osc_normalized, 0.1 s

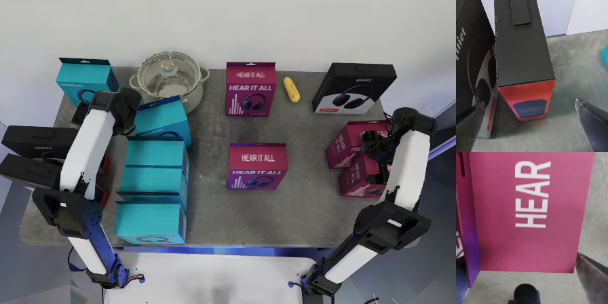R 333 -448 189, 1 0 -100, -100 4 -1, 87. L 370 386 238, 7 73 -67, 99 -11 -2, 87. Camera -9 -2 945, 44 -2 -90, 3 -100 4

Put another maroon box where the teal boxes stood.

[-0.002, -0.080, -0.001, 0.003, 0.001, 0.005, -1.00, 0.000, 0.000, 0.000, 0.000, 0.000, 0.000, -0.99]
